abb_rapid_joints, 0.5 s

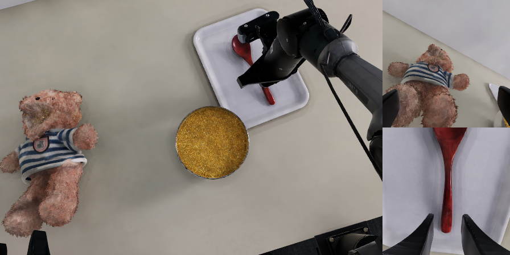R joints 6 113 -75 2 52 -5, 381 -247 63, 4 1 -100, 18 -98 0, 27. L joints 3 -2 1 -35 23 1, 177 260 192, 96 -17 -25, 0 -83 56, 99. Camera 153 -9 798, 22 -7 -97, -27 -96 1
T_ROB_R: MoveAbsJ [6.5,113.5,-75.0,1.7,52.3,-5.0], vmax, fine, tool0;
T_ROB_R: g_MoveTo 27.1;
T_ROB_L: MoveAbsJ [3.5,-1.8,1.3,-34.9,22.6,1.0], vmax, fine, tool0;
T_ROB_L: g_MoveTo 99.4;

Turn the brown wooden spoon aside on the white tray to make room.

T_ROB_R: MoveAbsJ [6.7,118.6,-72.5,1.9,43.6,-5.2], vmax, fine, tool0;
T_ROB_R: g_MoveTo 26.3;
